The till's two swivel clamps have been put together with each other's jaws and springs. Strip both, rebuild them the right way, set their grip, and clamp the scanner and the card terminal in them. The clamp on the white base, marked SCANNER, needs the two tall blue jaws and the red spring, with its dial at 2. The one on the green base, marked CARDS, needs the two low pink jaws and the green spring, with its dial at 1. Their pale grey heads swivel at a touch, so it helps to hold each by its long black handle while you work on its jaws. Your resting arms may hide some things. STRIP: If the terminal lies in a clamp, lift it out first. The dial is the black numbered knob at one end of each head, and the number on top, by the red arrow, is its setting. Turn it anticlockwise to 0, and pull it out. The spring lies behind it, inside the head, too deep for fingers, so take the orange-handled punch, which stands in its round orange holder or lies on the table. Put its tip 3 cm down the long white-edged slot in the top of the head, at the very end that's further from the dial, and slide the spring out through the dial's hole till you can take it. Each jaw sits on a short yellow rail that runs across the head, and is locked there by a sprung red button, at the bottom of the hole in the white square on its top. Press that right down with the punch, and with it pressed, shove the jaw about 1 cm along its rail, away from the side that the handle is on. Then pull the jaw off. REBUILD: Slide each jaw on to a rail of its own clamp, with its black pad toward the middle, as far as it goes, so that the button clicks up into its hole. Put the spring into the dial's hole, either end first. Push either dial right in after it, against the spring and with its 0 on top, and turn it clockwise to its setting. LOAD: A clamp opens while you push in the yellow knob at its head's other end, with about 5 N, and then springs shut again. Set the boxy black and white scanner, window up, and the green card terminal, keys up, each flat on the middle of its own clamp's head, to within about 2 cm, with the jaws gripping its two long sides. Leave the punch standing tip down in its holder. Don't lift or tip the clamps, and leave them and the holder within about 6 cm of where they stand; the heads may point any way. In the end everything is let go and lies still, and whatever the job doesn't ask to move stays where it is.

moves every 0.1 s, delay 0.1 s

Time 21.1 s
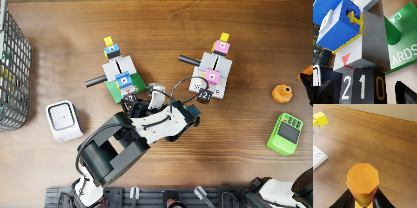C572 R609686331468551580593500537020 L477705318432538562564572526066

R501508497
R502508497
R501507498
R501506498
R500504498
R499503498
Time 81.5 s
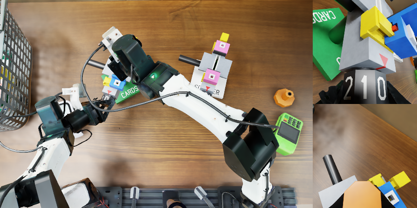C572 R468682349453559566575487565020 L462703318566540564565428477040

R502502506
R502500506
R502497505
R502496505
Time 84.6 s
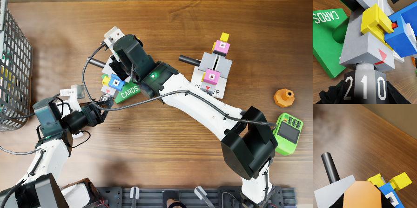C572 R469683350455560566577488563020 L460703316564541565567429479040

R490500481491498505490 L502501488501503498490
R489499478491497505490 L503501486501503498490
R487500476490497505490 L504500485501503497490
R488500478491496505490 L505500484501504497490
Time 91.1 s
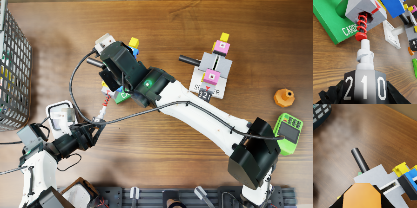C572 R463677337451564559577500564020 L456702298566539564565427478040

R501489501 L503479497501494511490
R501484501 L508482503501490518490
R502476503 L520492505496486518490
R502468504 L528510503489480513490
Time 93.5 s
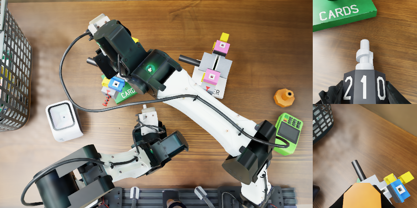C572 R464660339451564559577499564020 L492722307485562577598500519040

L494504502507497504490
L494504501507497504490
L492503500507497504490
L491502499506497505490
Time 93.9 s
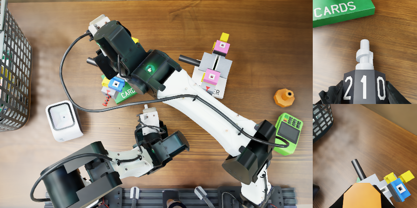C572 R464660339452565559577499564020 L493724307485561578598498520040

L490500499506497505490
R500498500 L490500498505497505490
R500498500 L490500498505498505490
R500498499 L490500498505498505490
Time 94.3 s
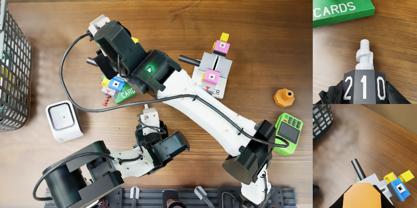C572 R464661339452565559577499564020 L493724308485560578598498520040

L490500499504498505490
L490500498503498504490
L493500499503498503490
L496500499
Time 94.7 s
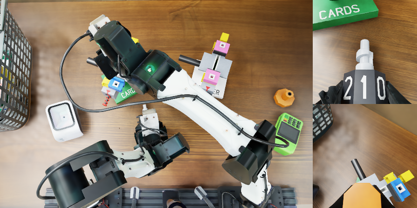C572 R464661339452565559577499564020 L491724307482557580598501522040

L498500500
hold
hold
hold
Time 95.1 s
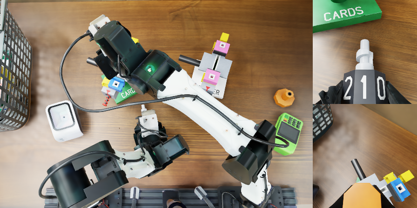C572 R464661339452565559577499564020 L490724307481556581597502522040

hold
R507497494 L500500500499501500536
R513495488 L500500500499501500536
R522488480 L500500500499501500524
R528477476502500503490
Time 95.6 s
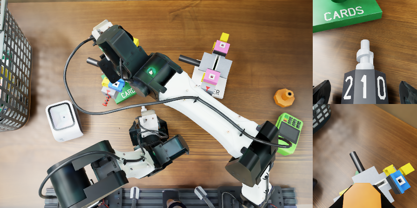C572 R468664335454568557577498564020 L490724307481556581597502522075

R525474478503500504490
R525476478503500504490 L502490496
R527483476502500503490 L503481492
R520490482 L506480494
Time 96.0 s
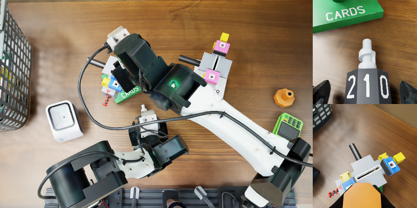C572 R478659327453567558577499564020 L488723305479557579597507521075

R514488486 L514471495502501496500
R512490488 L516463494502502500500
R508494491 L524456497501505504500
R503494495 L531454502502508507500
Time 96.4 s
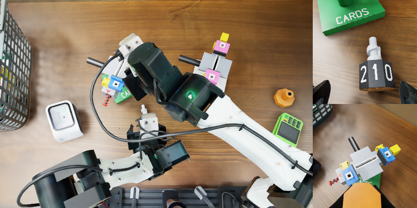C572 R483656323453566559577499563020 L489716301477558578597515517075

R500495498 L534455505501509509500
R499496498 L534455505501509511500
R499496498 L535456505501509511500
R498496499 L536460504500509511500
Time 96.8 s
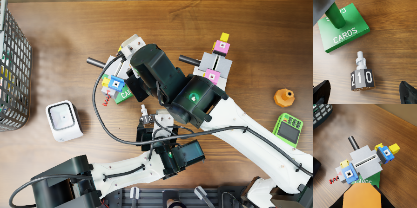C572 R483656323453566559577499563020 L498702302478556579596528507075

R498496499 L535462504500508511500
R499496499 L536462504500508511500
R499496499 L529472504501506507500
R499497499 L531475505500506508491
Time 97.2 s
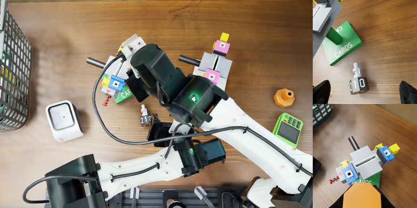C572 R483656322452565559577499563020 L508692302477555580592540499075

R498499499 L534476506499507512491
R499500500 L542473508499509512495
L545483511499510513500
L545492513499510514500
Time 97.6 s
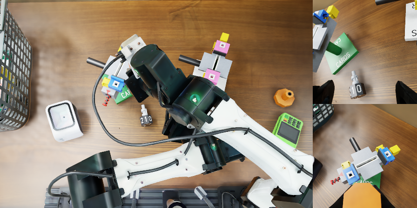C572 R483655322452565559577500564020 L518686304476554580586551491066

L541500513499509515500
L535509513498509515500
L530513513499508512500
L525515512499507510500
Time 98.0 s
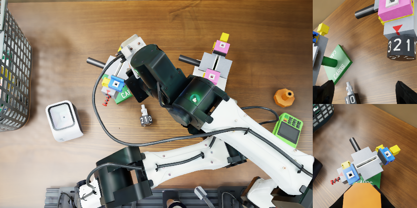C572 R483655322452565559577500564020 L529689308475553581576563482066

L521513512500505508500
L517509511500504507500
L515506510501503505500
L513505509501502503500
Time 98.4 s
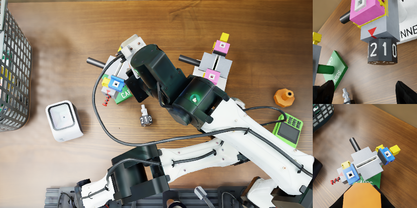C572 R483655322452565559577500564020 L534695309475553581568569477066

L510504509501502502500
L509504509
L508504509501501502500
L507505509
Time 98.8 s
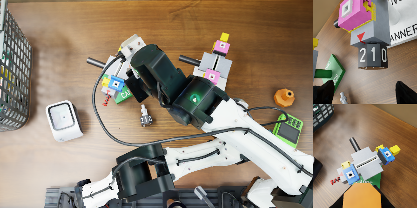C572 R483655322452565559577500564020 L537697310476552582566571474066

L507505510501500502500
L506502509
L504499509
L503498508
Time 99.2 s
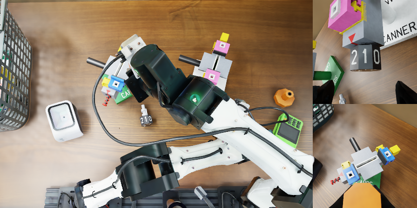C572 R483655322452565559577500564020 L538699311475552582564572473066

L503497508502499499500
L503497507502499498500
L503497507502498498500
L502498506
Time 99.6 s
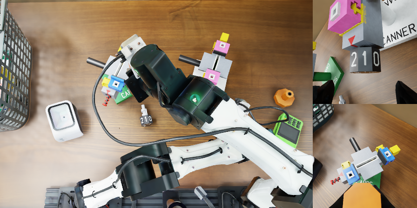C572 R483655322452565559577500564020 L538698312476552582565572474066

L501499504
hold
hold
hold
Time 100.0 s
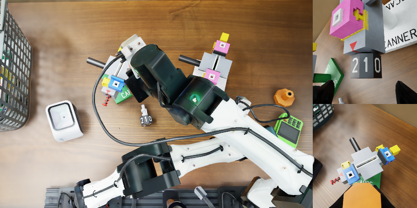C572 R483655322452565559577500564020 L539698313476551582565571475066

hold
hold
L497504507
L495508512
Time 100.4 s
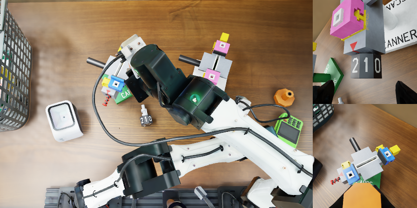C572 R483655322452565559577500564020 L539698313476551582566571476066

L493509512
L490512509499501505500
L491512506499502505500
L492512505499502505500
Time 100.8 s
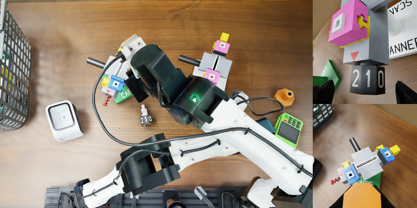C572 R483655322452565559577500564020 L539700318476551583569569478066

L491510504498502505500
L492508503498502505500
L493509503498502504500
L493509503499502504500
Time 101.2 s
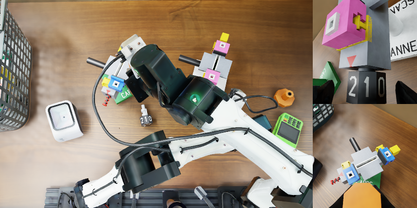C572 R483655322452565559577500564020 L538702320476550583568570477066

L492510504498502504500
L492509502498502504500
L493506500498501504500
L495505498498501504500
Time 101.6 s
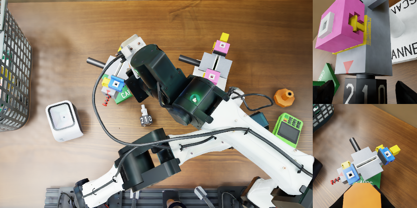C572 R483655322452565559577500564020 L537704322475550583567570477066

L496504497498502503500
L497504497499502502500
L496504497498501503500
L497502497
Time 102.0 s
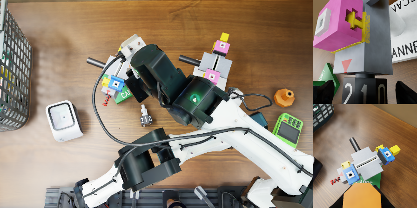C572 R483655322452565559577500564020 L536705322475550583566571477066

L499500498
hold
hold
R510500507 L500500499500501500460
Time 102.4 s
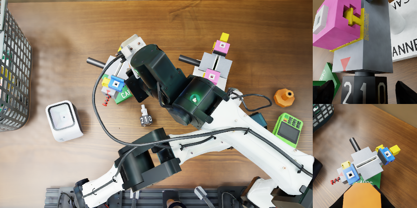C572 R483655322452565559577500564020 L536705322475550583566572476066

R521501514 L500500499500501500460
R532502519 L499499499500500500478
R538502519 L500499499499500499485
R540503514500497499490 L501499499500500499485
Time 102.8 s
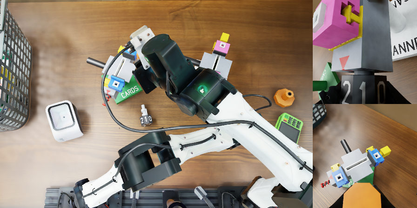C572 R491656330454565561579500561020 L536705322474550583565572476040

R527501505500496499490 L501498499500500499485
R527501504501495500490
R531503506500496500490
R538503509500496500490
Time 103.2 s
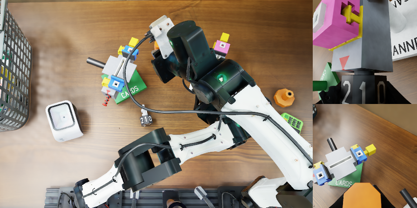C572 R503656337454565561580499561020 L536705322474550583565572476040

R528502504500496500490
R527502500500495500490 L500499500499501496490
R531503500500495500490 L500499500498502494490
R539504503500496500490 L498499500496503493490
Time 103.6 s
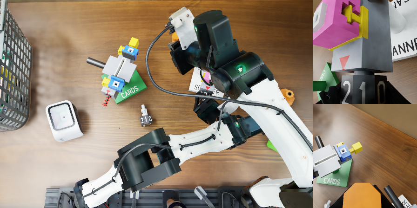C572 R512656341454564561579499561020 L536705322477551583567570476040

R529503499500496500490 L498499500496503496490
R527504494499495500490 L497499500495504494490
R531505491499495500490 L496500500495505491490
R540505491499496500490 L495500501493506489490
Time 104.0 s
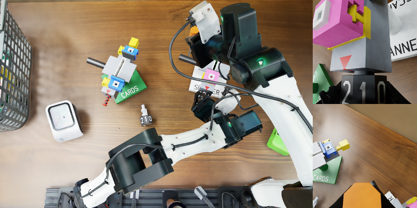C572 R524656344454564562580499560020 L536705322485556582573562471040

R529503490499496500490 L496499500494505493490
R525504482499495500490 L497499500494505493490
R528505476499495500490 L497500500494505490490
R534505473499495500490 L496500500493506488490
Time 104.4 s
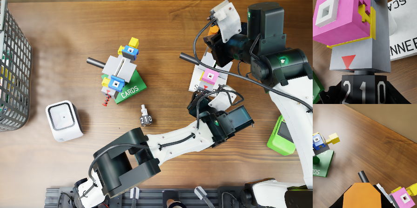C572 R538656342455565562580499560020 L534705322497562578579549464040

R530502472500496500490 L495500501491507486490
R522503471500495501490 L495500501490509484490
R510505476499495501490 L497500500492507489490
R503506483499495501490 L498500500491508488490
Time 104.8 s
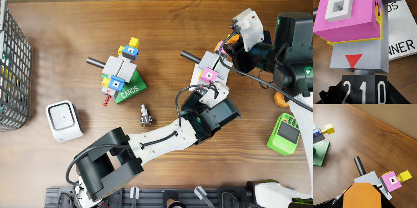C572 R546655337455564562580498560020 L533705323511568573583534456040

R497507487498495501490 L498500500490508485490
R498509488498497501490 L496500501488509482490
R498508489498498501490 L496500501486510481490
R499508490498498501490 L497500500486510481490
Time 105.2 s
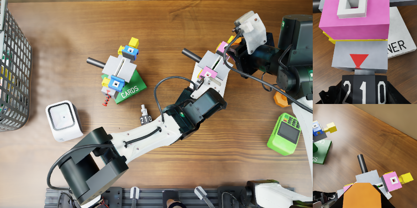C572 R546656336453564561579498562020 L532705324528572563584514447040

R499503493 L497500500486510480490
R499501495 L497500500485510480490
R499501497 L497499500484510480490
R500501498 L498499500484510481490
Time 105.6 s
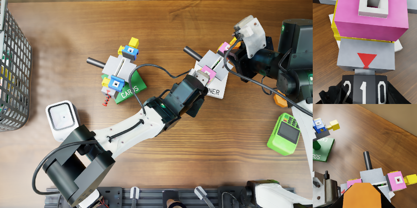C572 R545657334452564560578499563020 L530705324551573547578485439040

L498499500484510480490
L498499500483510480490
L497499501482509480490
L497499502481509480490
